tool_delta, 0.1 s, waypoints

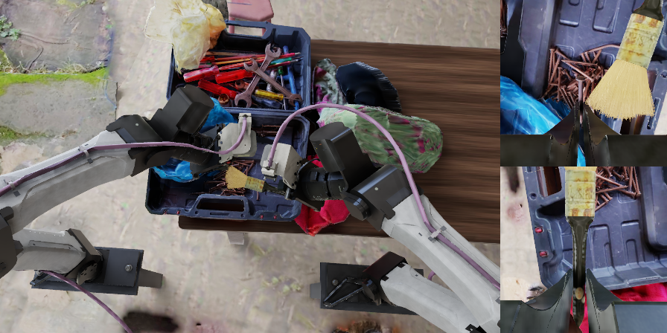R 88 748 198, -64 75 17, 26 0 97, 12. L -41 762 259, 69 72 3, 6 -2 -100, 2. Camera 884, 1 95 32, 100 -1 0

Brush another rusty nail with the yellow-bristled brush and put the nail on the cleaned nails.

R501478495502489498488 L524468520505487493498
